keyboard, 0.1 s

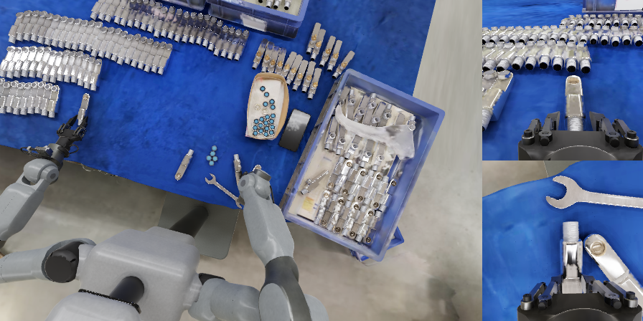R 50 1039 -39, 4 100 5, -87 1 49, 28. L -703 1034 229, 13 50 86, 99 1 -16, 46. Camera 1053, 0 100 4, 100 0 0

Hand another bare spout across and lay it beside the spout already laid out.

R> a2 r7 w2 x28 L> d1 r7 s3
